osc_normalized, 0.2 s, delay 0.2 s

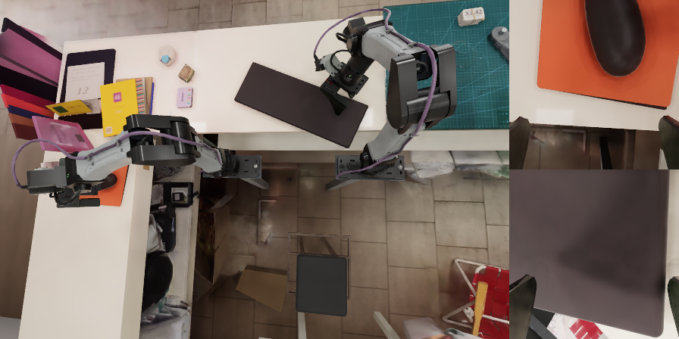R 211 -148 23, -22 29 -93, 77 -53 -35, 87. L -86 637 150, -5 70 -72, 100 8 0, 86. Camera -123 5 856, 13 16 -98, 3 -99 -16

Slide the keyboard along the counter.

[0.003, 0.000, -0.001, 0.002, -0.004, 0.001, -1.00, 0.000, 0.000, 0.000, 0.000, 0.000, 0.000, -0.99]
